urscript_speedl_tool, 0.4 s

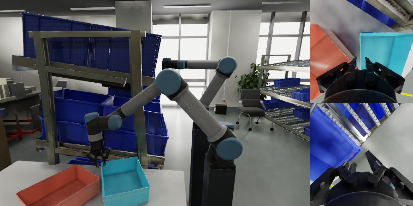R 103 258 1547, 1 100 -1, 71 0 70, 85. L -315 571 920, 11 99 -2, 95 -10 31, 27. Camera 718, 0 22 98, 100 0 0

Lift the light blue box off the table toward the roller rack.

speedl(in_tool([0.000, 0.000, 0.000, 0.00, 0.00, 0.00]), a=5) # right
rq_move(0) # right
speedl(in_tool([0.002, -0.003, 0.009, 0.01, 0.11, 0.01]), a=5) # left
rq_move(173) # left
